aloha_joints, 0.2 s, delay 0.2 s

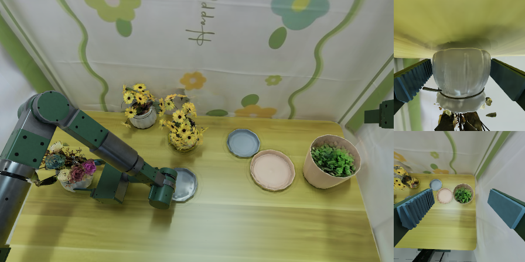R joints 92 113 -97 -109 36 -44 158, 386 -363 403, 56 2 -83, 4 -100 0, 86. L joints -11 98 49 -101 -101 108 -5, 392 343 32, 9 93 -35, -100 10 1, 86. Camera 64 -17 818, 55 3 -84, 6 -100 0
[-0.193, 1.719, 0.858, -1.769, -1.762, 1.878, -0.082, 1.00, 1.599, 1.968, -1.693, -1.909, 0.624, -0.772, 2.751, 1.00]

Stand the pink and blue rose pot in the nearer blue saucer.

[-0.369, 1.687, 0.774, -2.066, -1.702, 1.898, -0.089, 0.79, 1.599, 1.968, -1.693, -1.909, 0.624, -0.772, 2.751, 1.00]
